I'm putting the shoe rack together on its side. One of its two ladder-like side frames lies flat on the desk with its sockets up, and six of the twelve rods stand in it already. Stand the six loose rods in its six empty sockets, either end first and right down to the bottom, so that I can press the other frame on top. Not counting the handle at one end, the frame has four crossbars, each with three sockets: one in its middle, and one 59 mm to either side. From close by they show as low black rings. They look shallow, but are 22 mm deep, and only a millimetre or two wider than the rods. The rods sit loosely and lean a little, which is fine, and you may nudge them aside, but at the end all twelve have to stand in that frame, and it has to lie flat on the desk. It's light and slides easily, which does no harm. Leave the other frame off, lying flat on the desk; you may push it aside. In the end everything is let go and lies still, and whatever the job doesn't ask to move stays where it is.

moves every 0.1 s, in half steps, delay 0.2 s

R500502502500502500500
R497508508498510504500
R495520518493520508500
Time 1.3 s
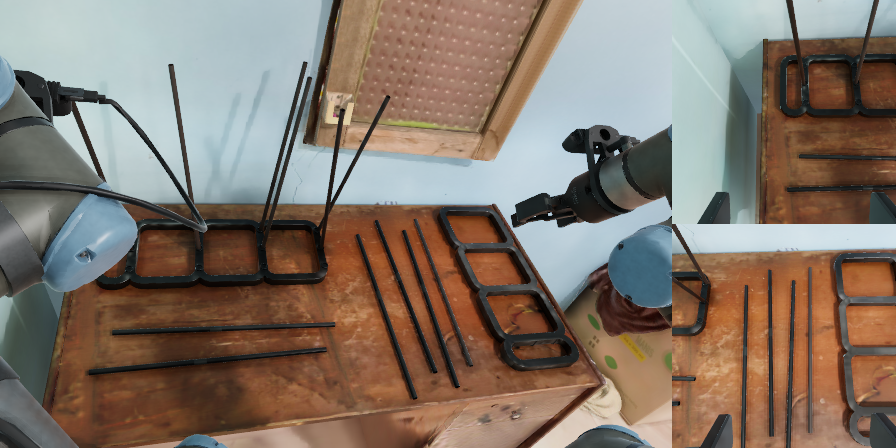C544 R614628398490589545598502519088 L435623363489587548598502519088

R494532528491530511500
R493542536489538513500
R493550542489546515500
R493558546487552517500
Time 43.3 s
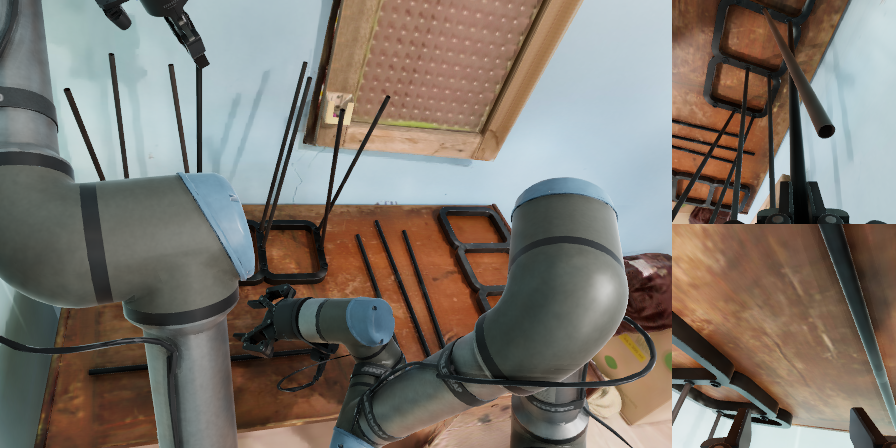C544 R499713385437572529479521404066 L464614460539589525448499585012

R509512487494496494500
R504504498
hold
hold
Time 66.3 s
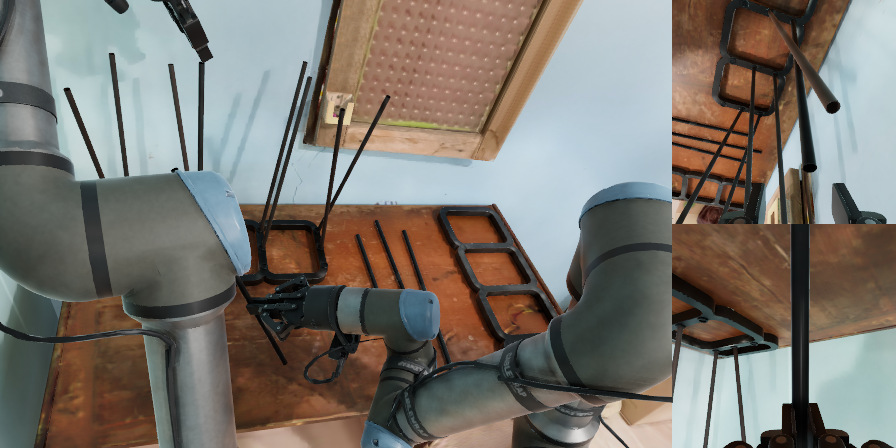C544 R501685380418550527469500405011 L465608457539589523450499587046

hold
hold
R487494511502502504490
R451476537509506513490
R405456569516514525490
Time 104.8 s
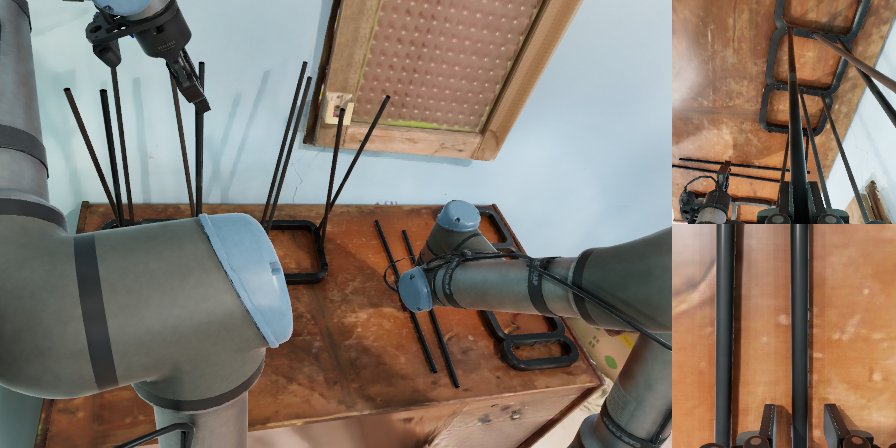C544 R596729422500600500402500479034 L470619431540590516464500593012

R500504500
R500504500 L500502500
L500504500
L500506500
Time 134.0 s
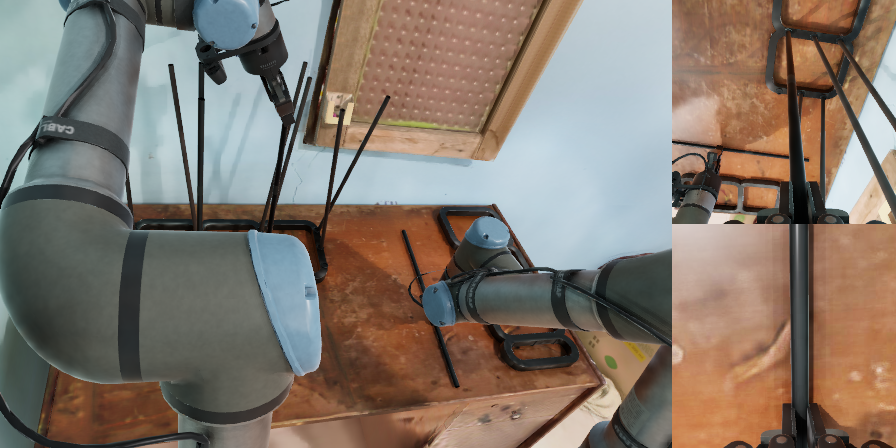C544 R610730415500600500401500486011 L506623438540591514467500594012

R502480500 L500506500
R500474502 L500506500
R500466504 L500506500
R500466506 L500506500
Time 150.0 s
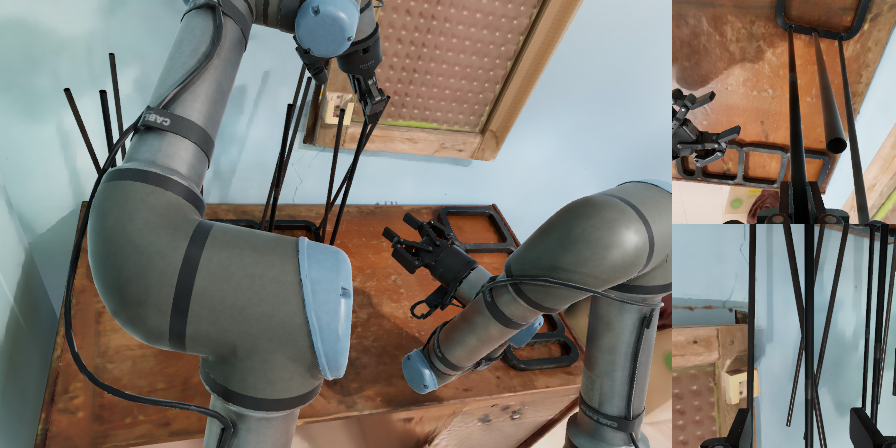C544 R566665427428500570430500428066 L543618444540590515465500594012

L500504500
L500506500
hold
L502504500
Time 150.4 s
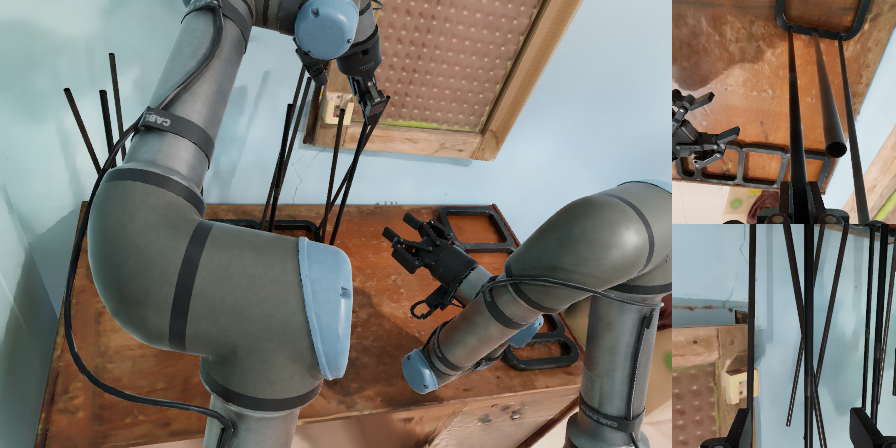C544 R566665427428500570430500428066 L543619444540590515465500594012

L502504500
L502504500
L502506498
L502508498
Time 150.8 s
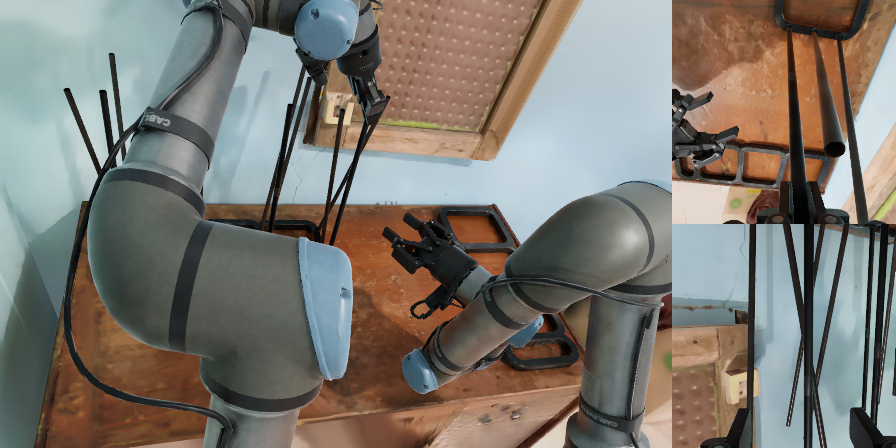C544 R566665427428500570430500428066 L543619444540590515465500594012

L502508498
L500510498
L500512498
L500514498
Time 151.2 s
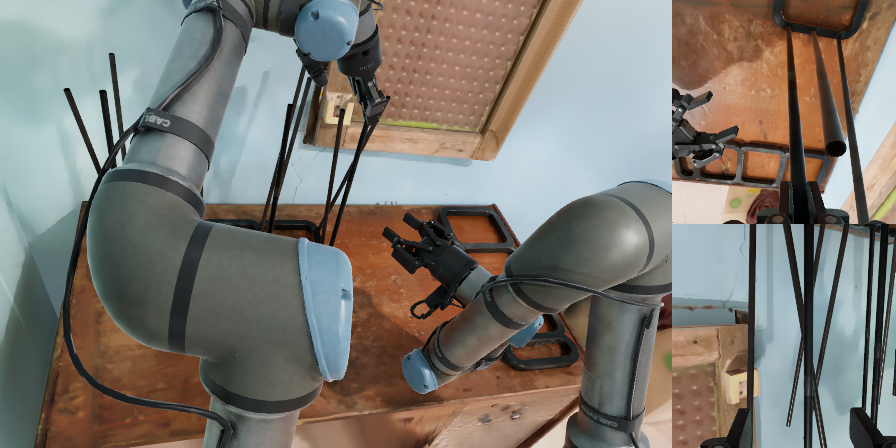C544 R566665427428500570430500428066 L544619444540590516465499594012

L498516500
L498516500
L498516498
L498516498
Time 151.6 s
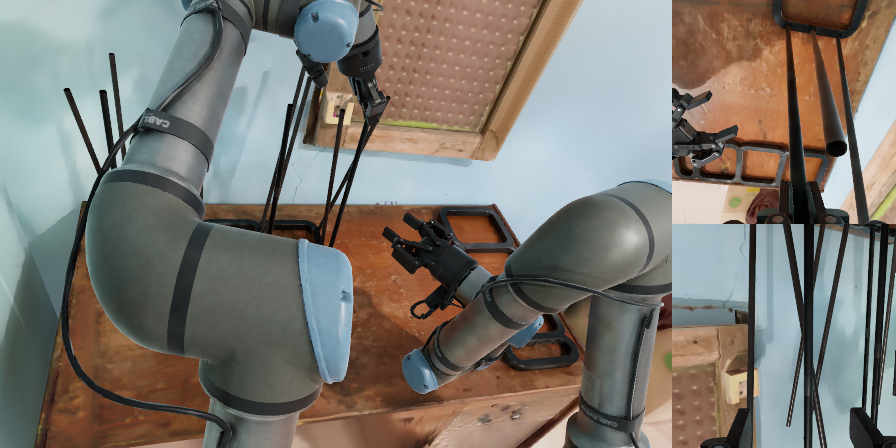C544 R566665427428500570430500428066 L544619444540590516465499594012

L498516500
L498516500
L498516500
L498516500
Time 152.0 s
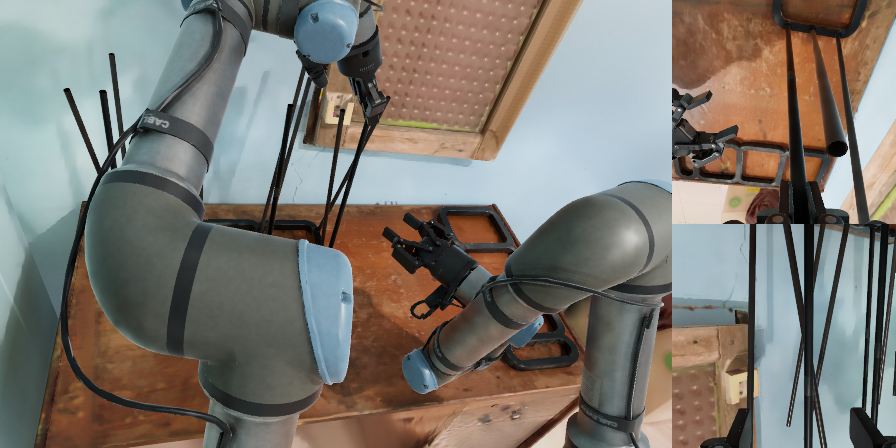C544 R566665427428500570430500428066 L544619444540590517465498594012

L498516500
L498516500
L498516500
L498516500
L498516500
L498516500
L498516500
L498504500
L498492500
L498490500
L494484500
L488484497
L490486497
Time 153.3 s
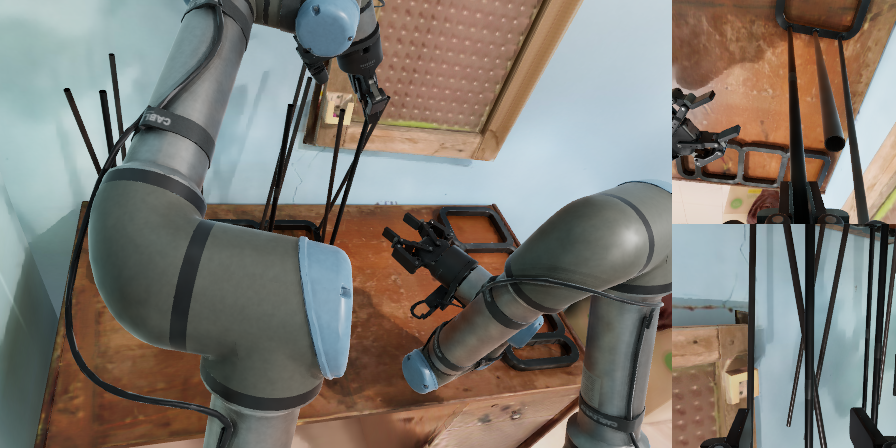C544 R566665427428500570430500428066 L543618444540590515465500594012

L496494498
hold
hold
hold
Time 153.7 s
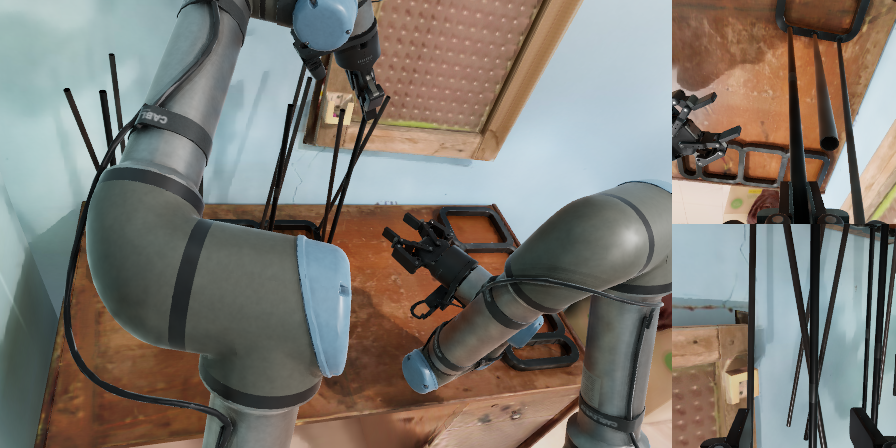C544 R566665427428500570430500428066 L542616444540590515465500594012

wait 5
L502500502
L504502502
L504502502
L504506502
L504506502
L506508504
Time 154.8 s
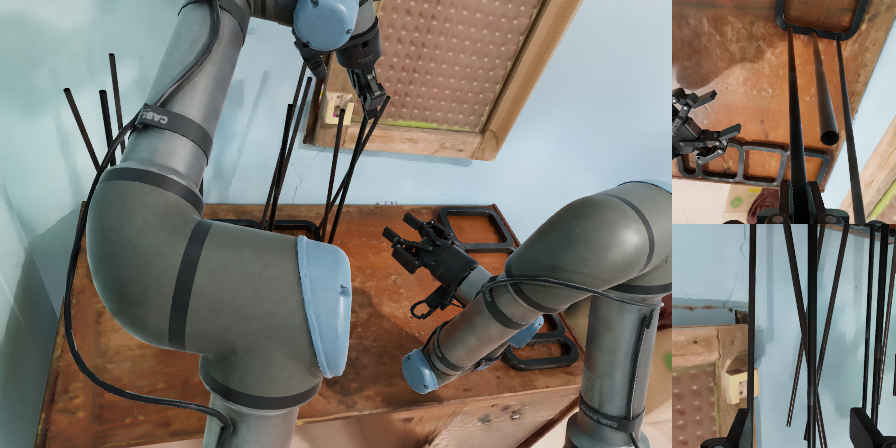C544 R566665427428500570430500428066 L542616444540590515465500594012

L506508504
L504506504
L502504502
L500506502
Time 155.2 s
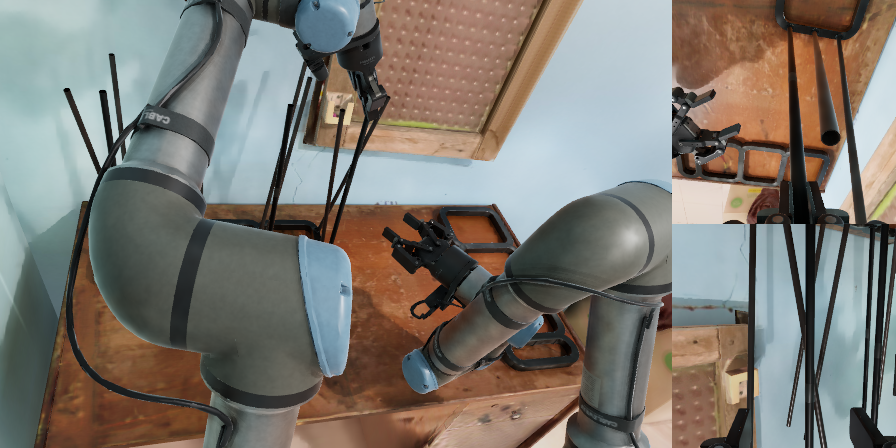C544 R566665427428500570430500428066 L543616444540590515465500594012

L502506502
L502508500
L502506500
L500508500
hold
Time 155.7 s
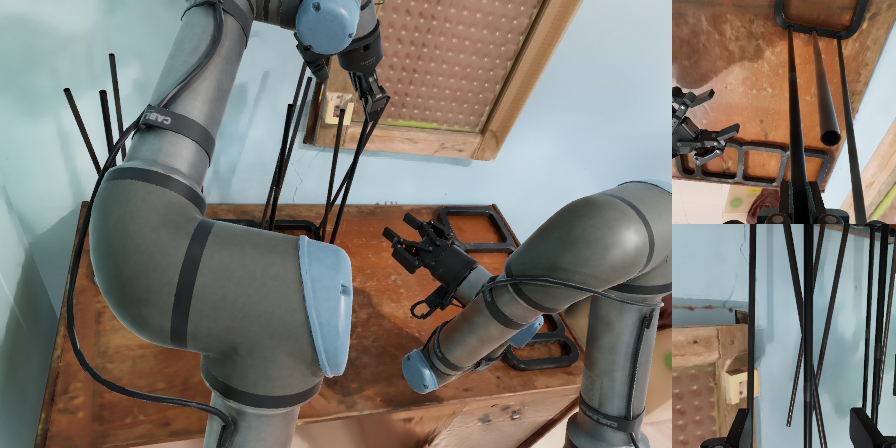C544 R566665427428500570430500428066 L543618445540590515465500594012

hold
hold
hold
hold
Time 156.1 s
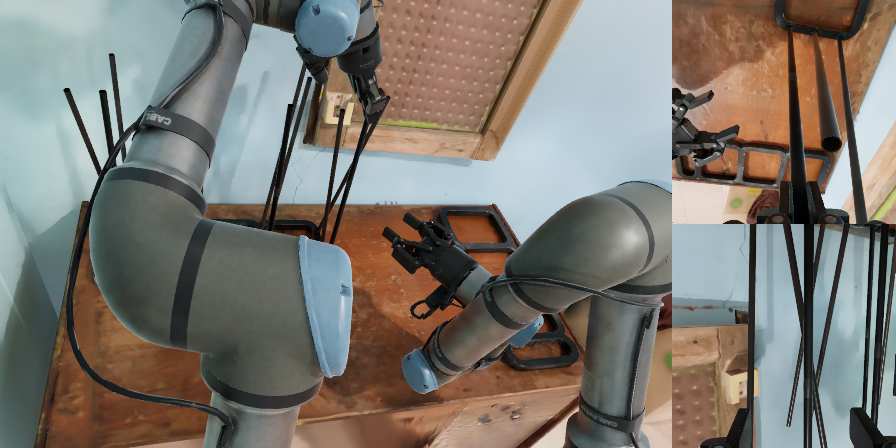C544 R566665427428500570430500428066 L544618445540590515465500594012

L502500500
L502502500
hold
L500504502
hold
L500504502
L500504500
L500506500
L500504500
L500504500
L500506500
L500508500
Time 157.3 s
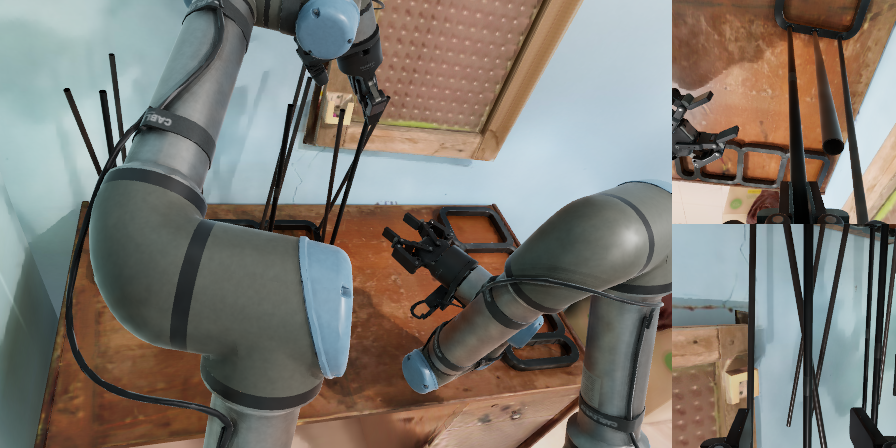C544 R566665427428500570430500428066 L544619445540590515465500594012

L500508500
L500510500
L498512500
L498512500
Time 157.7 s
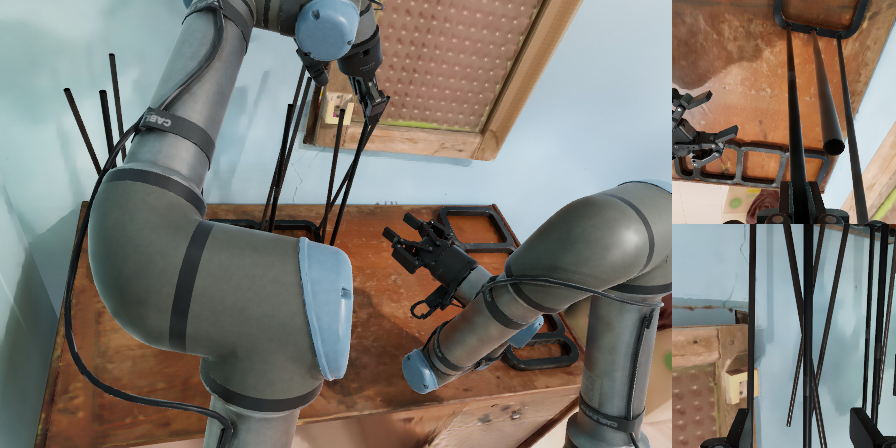C544 R566665427428500570430500428066 L544619445540590516465499594012

L498512500
L500510502
L500504502
hold
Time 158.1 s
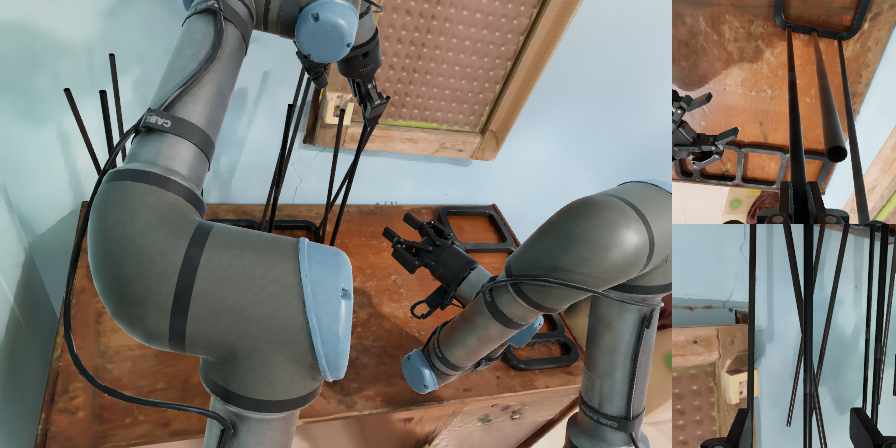C544 R566665427428500570430500428066 L544620444540590515465500594012

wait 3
L500506500
L500512500
L500516500
L500510498
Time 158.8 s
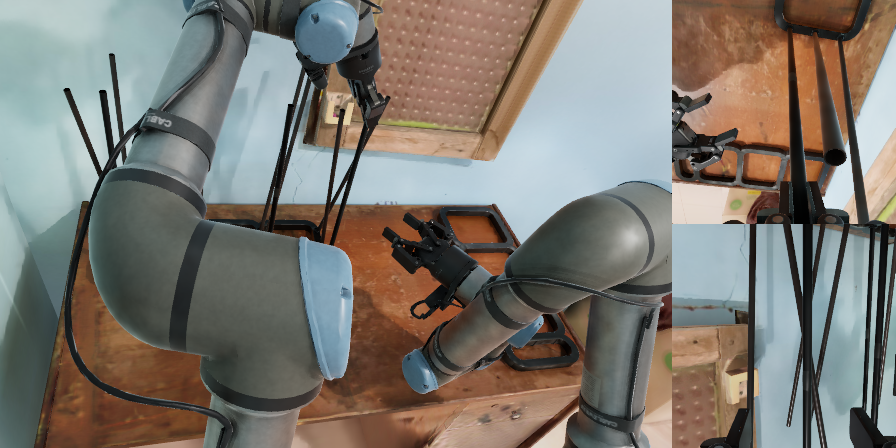C544 R566665427428500570430500428066 L544621445540591515465500594012

L500508498
L500506498
L500506500
L500504498
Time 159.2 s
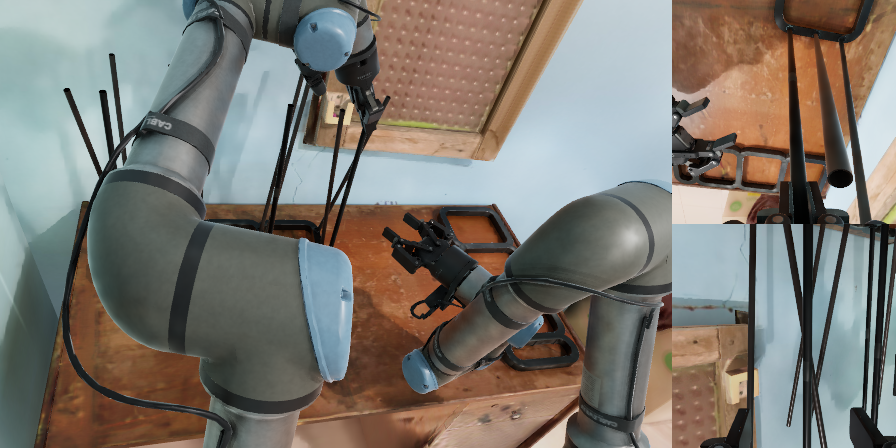C544 R566665427428500570430500428066 L544624445540591515465500594012

hold
L500500498
L500502498500500500534
L500502498500500500534
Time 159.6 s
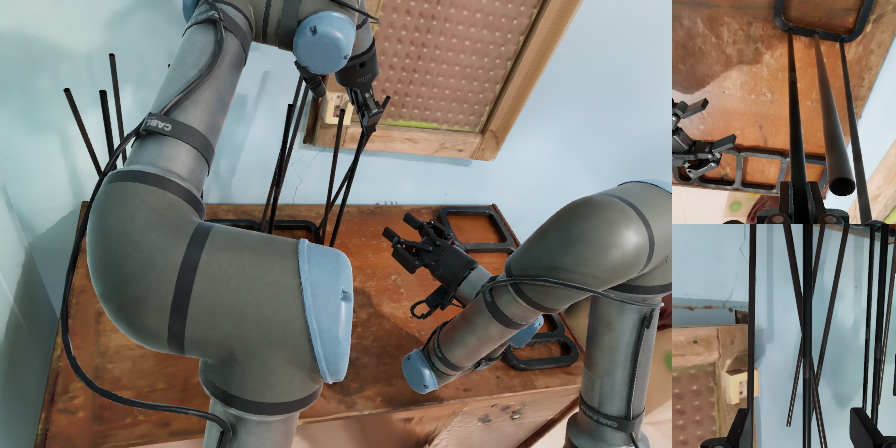C544 R566665427428500570430500428066 L544624445540590515465500594012

L500500498500500500534
L500496500500500500523
L500486500500500500512
L500478500
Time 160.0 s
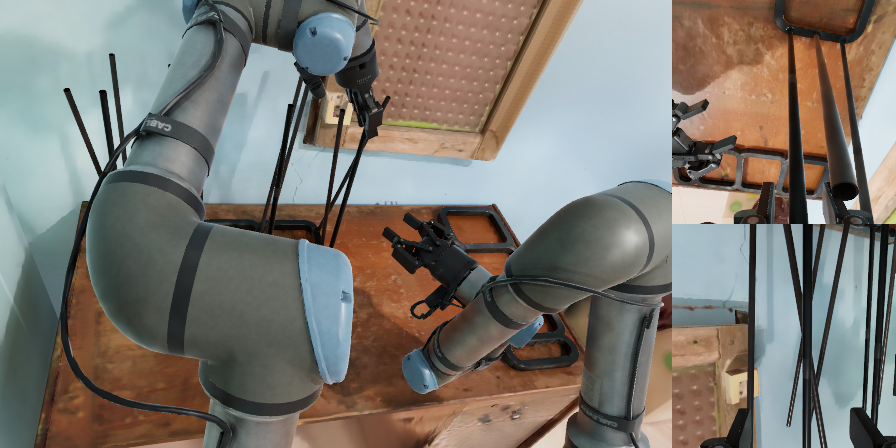C544 R566665427428500570430500428066 L544625445540591515465500594045

L500474502
L500472502
L500470502
L500470500
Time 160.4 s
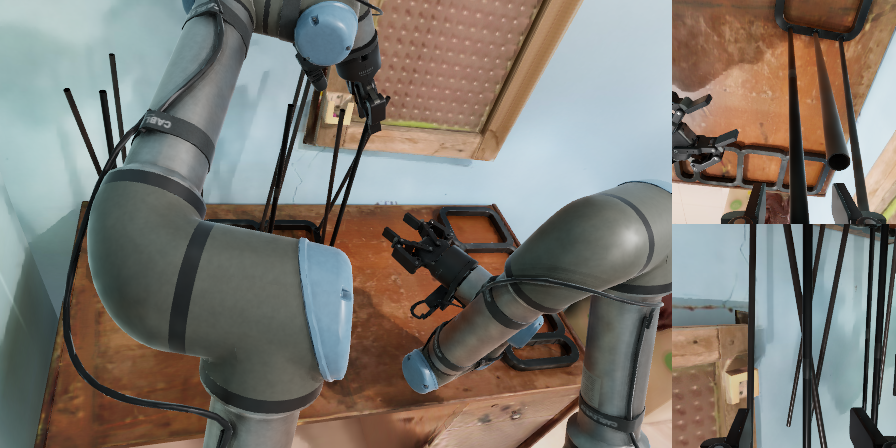C544 R566665427428500570430500428066 L544620444540590515465500594046

L500472500
L500470502
L500482502
L500482502
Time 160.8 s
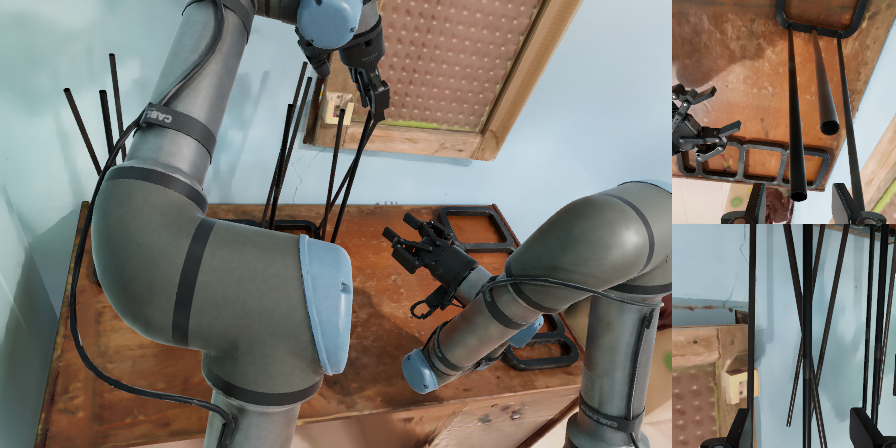C544 R566665427428500570430500428066 L544614444540590515465500594046

L500480500
L500468502
L500470502
L500470502
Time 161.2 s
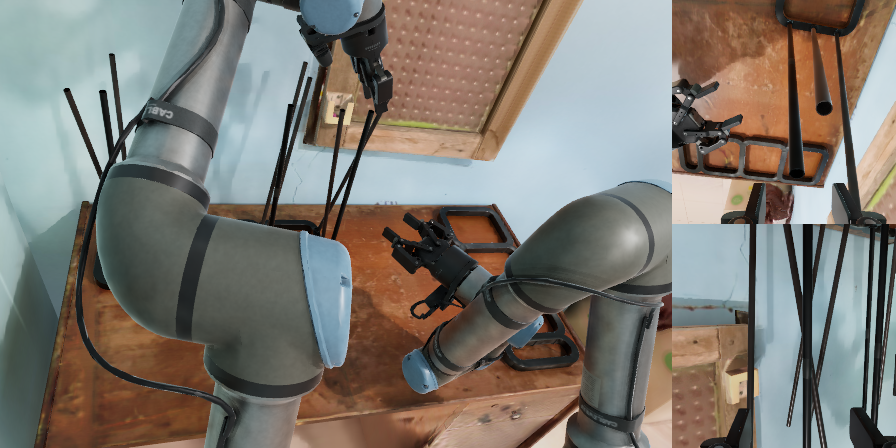C544 R566665427428500570430500428066 L544609444540590515465500594046

L500470500
L500482502
L500494502
L500504502
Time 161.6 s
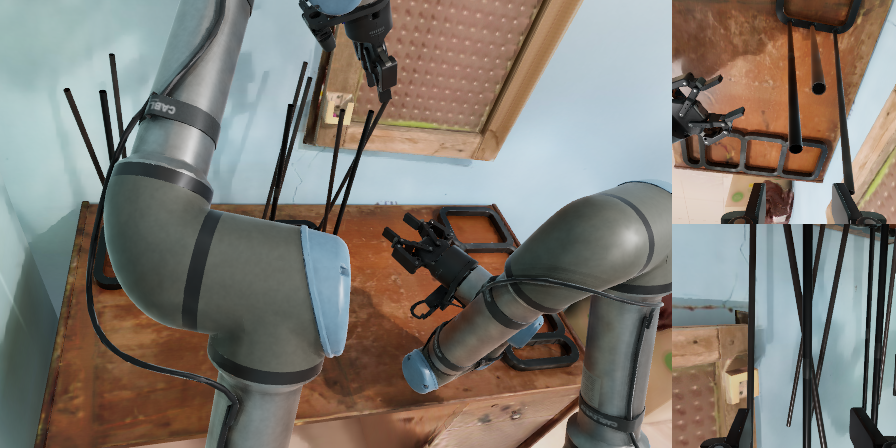C544 R566665427428500570430500428066 L544603444540590515465500594046

hold
hold
hold
hold
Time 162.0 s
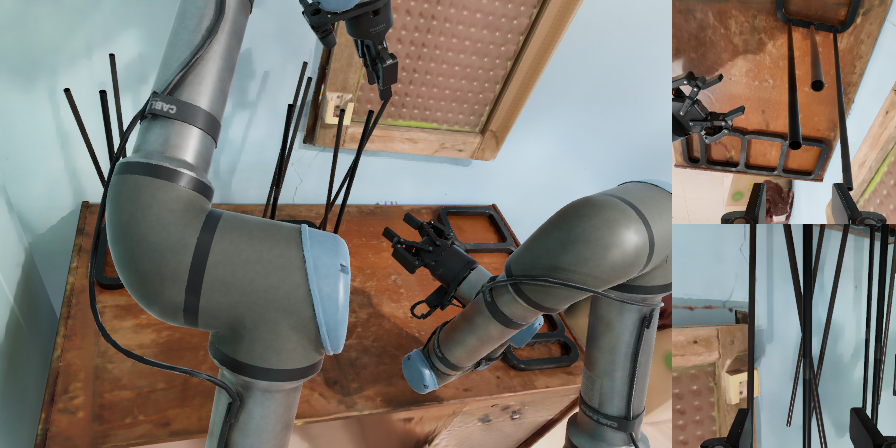C544 R566665427428500570430500428066 L544604445540590515465500594046

hold
hold
hold
hold
